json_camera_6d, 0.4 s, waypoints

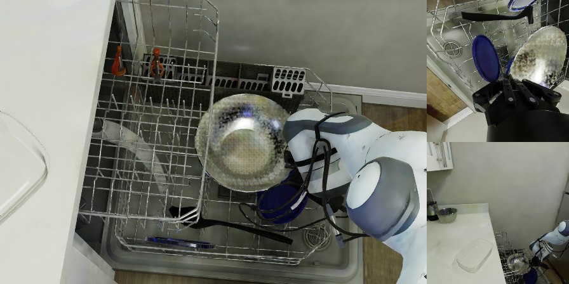R 195 58 1414, -38 13 92, -81 -52 -26, 8. Camera 852, 4 -34 -94
{"arm": {"position": [0.195, 0.058, 1.414], "rotation": [-0.441, 0.844, -0.305, -0.814, -0.519, -0.260], "gripper": 0.008}}

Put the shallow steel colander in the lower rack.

{"arm": {"position": [0.184, 0.065, 1.443], "rotation": [-0.461, 0.837, -0.295, -0.811, -0.532, -0.242], "gripper": 0.000}}
